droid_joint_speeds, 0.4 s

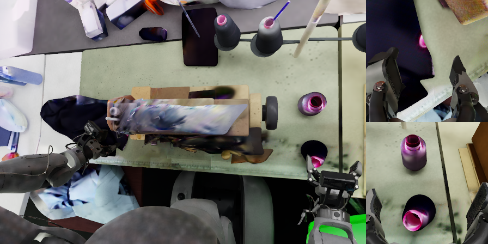R joints -126 -110 137 -135 -74 -42 18, 246 -407 179, 93 -9 -36, -8 -100 6, 115. L joints 132 46 -61 -119 -2 0 33, 273 375 109, 42 -33 -85, -59 -81 2, 61. Camera 305 -196 947, 5 30 -95, 2 -95 -30

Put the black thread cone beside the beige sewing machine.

[-0.42, -0.19, -0.35, 0.03, -0.29, 0.38, -0.67, 0.06, -0.10, -0.12, 0.24, -0.01, 0.44, 0.03, 0.28, 0.37]
